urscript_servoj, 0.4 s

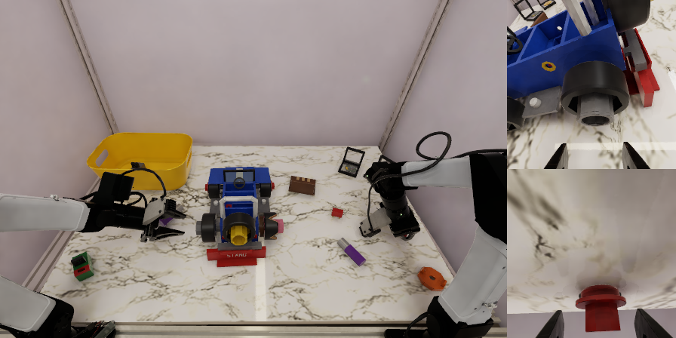R joints 7 102 59 -50 29 -83, 292 -450 28, 2 -49 -87, 100 0 2, 53. L joints -16 83 32 2 52 61, 261 195 86, 19 -86 -47, -95 -5 -29, 44. Camera -161 -1 647, 76 0 -65, 0 -100 1
servoj([0.1282, 1.7768, 1.0334, -0.8766, 0.5141, -1.4417]) # right
rq_move(111) # right
servoj([-0.2764, 1.4510, 0.5538, 0.0417, 0.9109, 1.0654]) # left
rq_move(136) # left

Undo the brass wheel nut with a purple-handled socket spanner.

servoj([0.1539, 1.7917, 1.1336, -1.0067, 0.5233, -1.4105]) # right
rq_move(105) # right
servoj([-0.2342, 1.3059, 0.4965, -0.0420, 0.6870, 0.7868]) # left
rq_move(137) # left
